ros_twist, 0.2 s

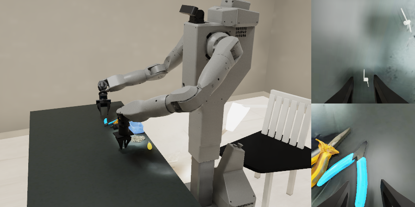R 599 -347 60, 11 70 -70, 99 -16 1, 42. L 578 87 13, 2 -11 -99, -98 -20 0, 27. Camera 959 1704 881, -32 -88 -34, -94 34 0

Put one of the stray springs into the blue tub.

right_twist: {linear: {x: 0.000, y: 0.000, z: 0.000}, angular: {x: 0.00, y: 0.00, z: 0.00}}
right_gripper: {position: 0.041}
left_twist: {linear: {x: -0.003, y: 0.000, z: -0.017}, angular: {x: 0.00, y: 0.01, z: 0.00}}
left_gripper: {position: 0.017}
